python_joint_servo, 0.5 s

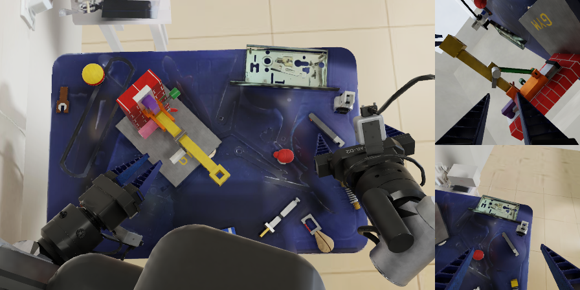R joints -26 -73 42 -134 -28 47 -44, 400 -171 216, 66 36 -66, 50 -86 3, 103. L joints -18 68 -97 -118 -93 68 98, 252 161 165, 84 -48 -25, 21 72 -66, 43. Camera 138 -1 1166, 18 5 -98, 28 -96 0
right.servo_j([-0.455, -1.283, 0.726, -2.342, -0.482, 0.827, -0.769])
right.gripper.move(0.103)
left.servo_j([-0.312, 1.186, -1.700, -2.051, -1.621, 1.179, 1.715])
left.gripper.move(0.043)

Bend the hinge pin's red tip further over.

left.servo_j([-0.253, 1.214, -1.642, -2.201, -1.423, 1.260, 1.590])
left.gripper.move(0.044)
